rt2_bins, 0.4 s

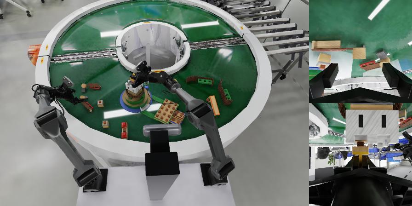R 510 107 198, 51 75 -42, -83 56 0, 6. L 473 459 74, 47 -42 -77, 72 70 6, 85. Camera -181 28 920, 57 -4 -82, -5 -100 1

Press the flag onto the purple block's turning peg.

0 128 128 124 128 129 128 255 128 128 128 128 128 128 0
